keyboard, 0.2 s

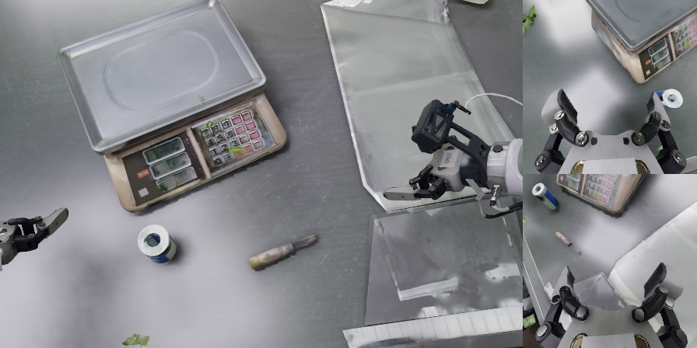R 223 667 294, -74 60 31, 48 15 87, 126. L -360 637 216, 11 58 81, 99 0 -13, 126. Camera 798, 0 92 38, 100 0 0

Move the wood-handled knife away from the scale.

R> a54 f10 s17 i1 q9 l1
